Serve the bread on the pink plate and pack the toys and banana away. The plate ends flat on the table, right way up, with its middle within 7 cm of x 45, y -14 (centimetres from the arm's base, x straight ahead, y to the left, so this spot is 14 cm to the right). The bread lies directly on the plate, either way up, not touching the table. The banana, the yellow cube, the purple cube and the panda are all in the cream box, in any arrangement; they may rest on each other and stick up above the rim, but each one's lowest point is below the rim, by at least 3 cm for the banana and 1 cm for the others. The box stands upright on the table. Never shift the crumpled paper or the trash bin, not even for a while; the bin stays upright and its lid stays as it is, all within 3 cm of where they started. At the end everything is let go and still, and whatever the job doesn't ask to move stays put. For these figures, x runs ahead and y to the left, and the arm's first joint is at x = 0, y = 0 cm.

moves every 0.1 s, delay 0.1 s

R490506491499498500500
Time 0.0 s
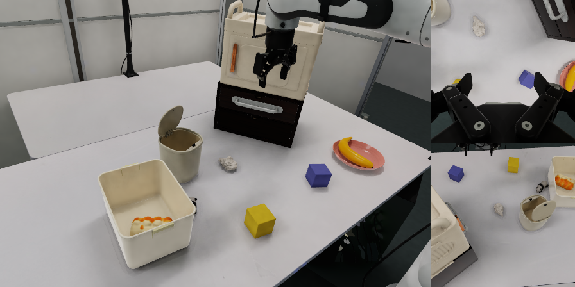C534 R551586463507600506579491560088e616537363

R480511483499496501500
R463521468498491502500
R450528456497487503500
R444532447495483503500
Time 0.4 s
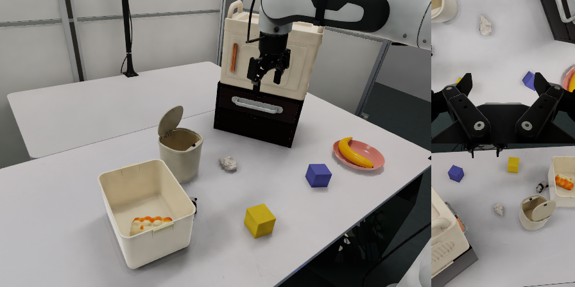C534 R544590458506600505576492565088e615537362

R442533444495480504500
R443532444494477504500
R443532445493476505500
R443532446492474505500
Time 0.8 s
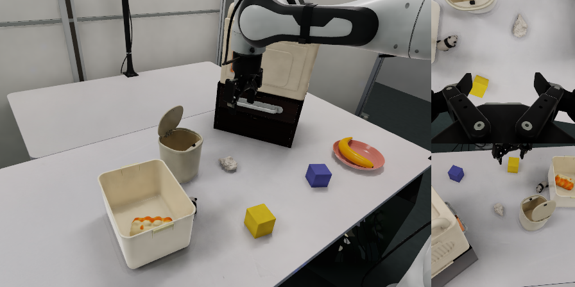C534 R526600441503600500561498579088e612537360

R441533448492473505500
R440533449492473504500
R439533449492473504500
R437532449492473504500
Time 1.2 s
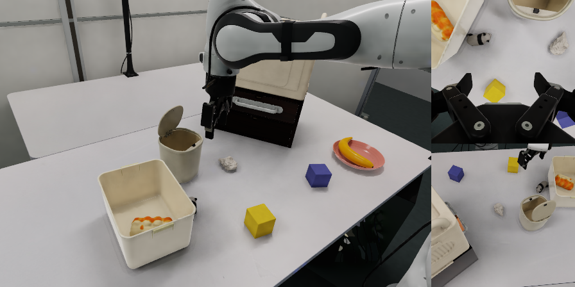C534 R508611423500600493538506592088e607538361

R435530450492473504500
R434529451492475504500
R432530452492477503500
R436529457493481503500
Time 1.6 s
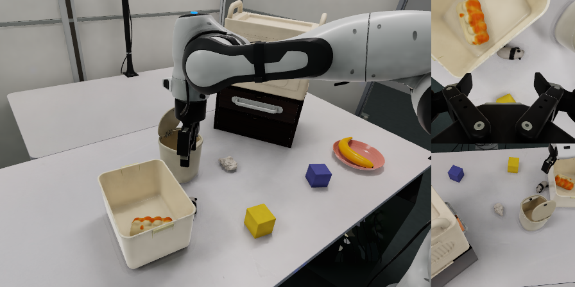C534 R491621406501599486512514598088e598543363

R440528461494484503500
R452524472495488503500
R463520480496491502500
R475511492497494502500
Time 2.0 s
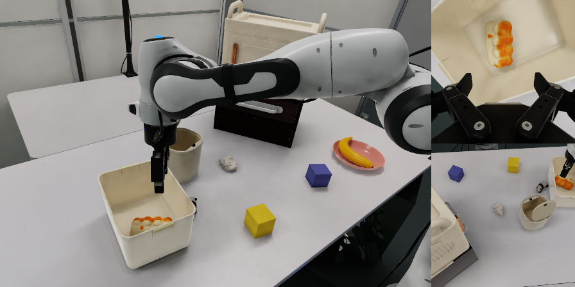C534 R478630394502598481498519598088e588549365

R484503499498497502500
R489497502
R491494503
R492494502
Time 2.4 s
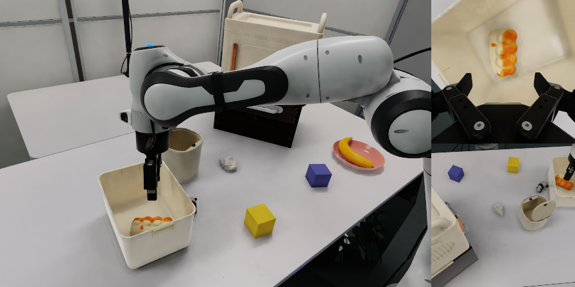C534 R473634391503598480494521598088e584552367

R493495502
R495497501
R497499500
hold
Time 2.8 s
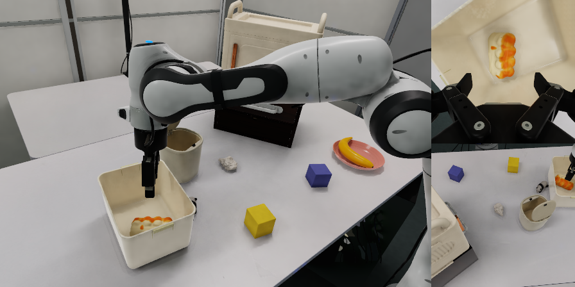C534 R472633392501598480493520598088e584552367

hold
hold
R502499499
R502499499
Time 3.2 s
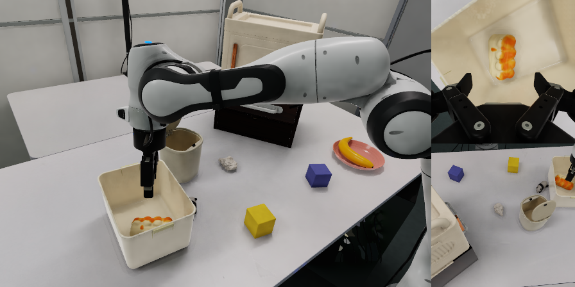C534 R471633392501598479493521597088e583553367

hold
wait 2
R501515496
R502530493
R502549489
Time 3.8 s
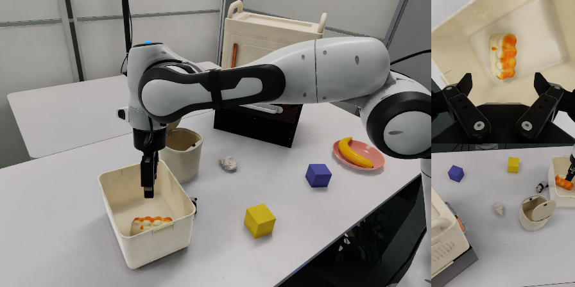C534 R471634391502598478493522597088e583553367

R501562487
R502563487
R503559488
R503547490
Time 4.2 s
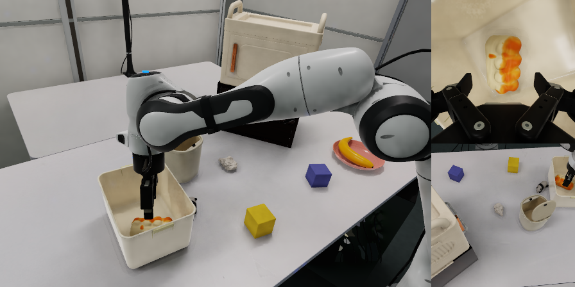C534 R471650388503597477493523597088e580556368

R504538492
R503528494
R503522496
R503514498502501502460
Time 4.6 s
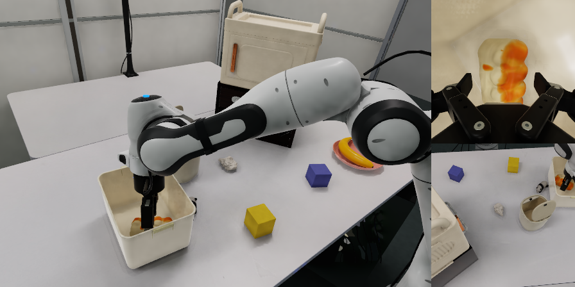C534 R471661385503597477493523597088e579558368

R502508499502501502460
R502504500502500502460
R502503500502500502460
R503503500502500501460
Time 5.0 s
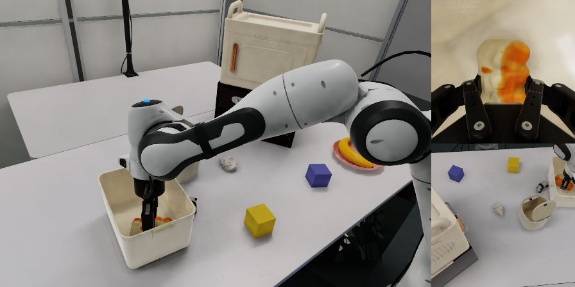C534 R471663385503597477493523597058e578558368

R503503500502500501460
R503487503502500501460
R502471506
R502446512
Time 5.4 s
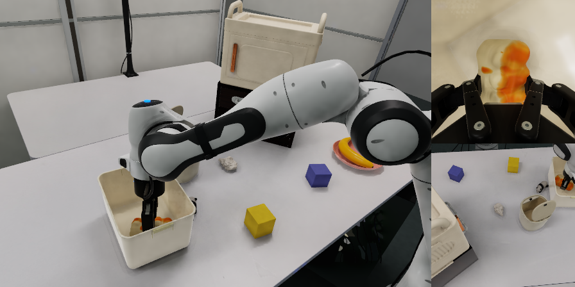C534 R471664385502597477493523597058e578558368

R503426516
R504415519
R504414520
R503429516
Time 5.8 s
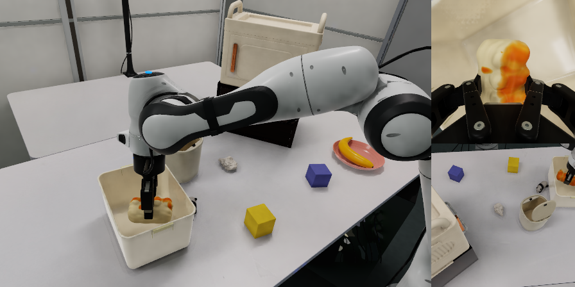C534 R471644389500598479492521598058e582554367

R502446513
R501469509
R501485506
R501494504
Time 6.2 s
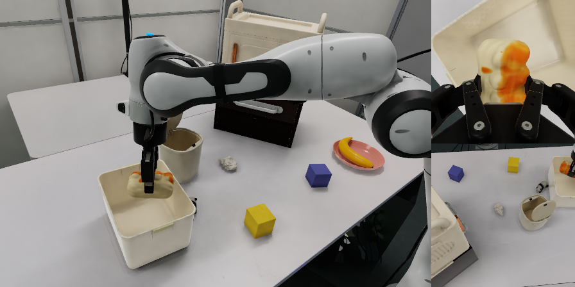C534 R471629392500598480492520598058e584552366

R501497503
R501497503
R501497504
R500497504
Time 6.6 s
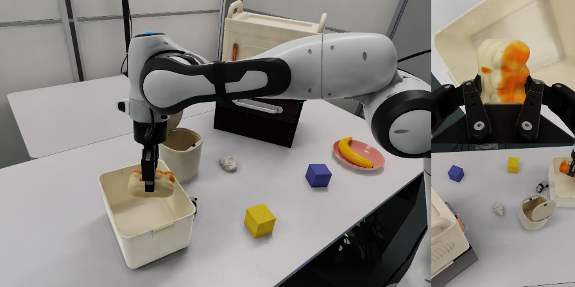C534 R472628392501598479492521598058e584552366

R499498504
R499499502
hold
hold
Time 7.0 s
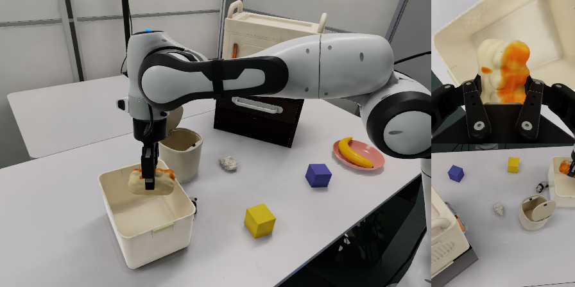C534 R472627393502598479493522597058e583553367

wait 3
R510491504501502500490
R519482510501503500490
R543476523500507500490
R565474534500510500490
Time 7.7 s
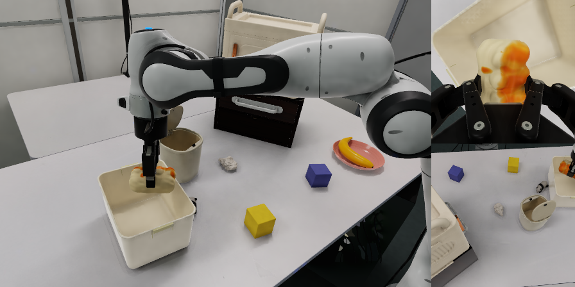C534 R473626395502598479494521598058e585552367

R583478540500512500490
R594484539499513500490
R598490535499514501490
R598494533499515502490
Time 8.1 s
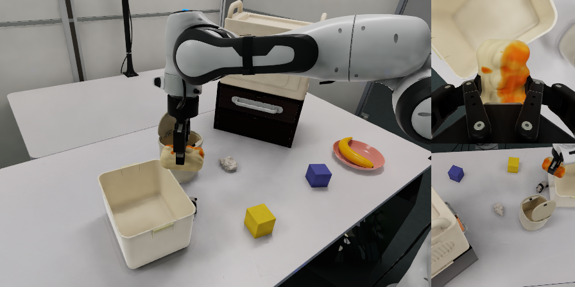C534 R492618410501598480506520598058e596544366

R595497531499517503490
R592499532499518503490
R591502532500518504490
R589503532500519504490
